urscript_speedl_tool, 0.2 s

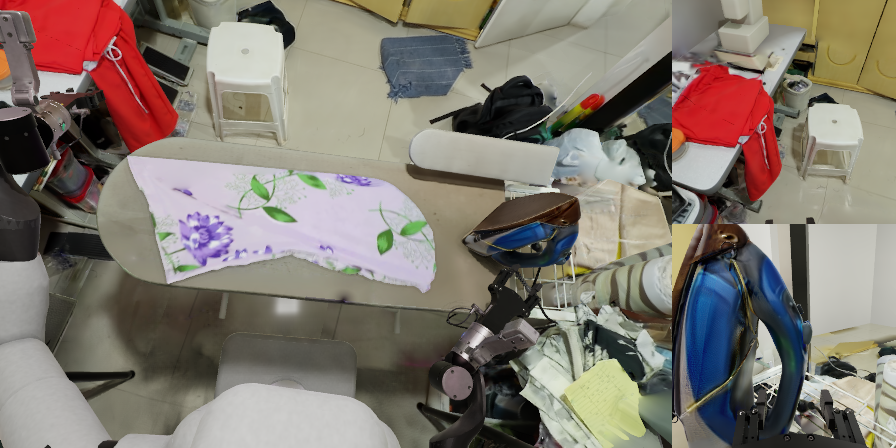R 478 753 149, 66 -9 74, 75 6 -66, 51. L -415 704 485, -11 62 78, 99 0 14, 32. Camera 863, 11 94 32, 99 -12 0

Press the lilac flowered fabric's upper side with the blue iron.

speedl(in_tool([-0.003, -0.001, 0.122, 0.00, 0.00, 0.00]), a=5) # right
rq_move(67) # right
speedl(in_tool([0.000, 0.000, 0.000, 0.00, 0.00, 0.00]), a=5) # left
rq_move(139) # left
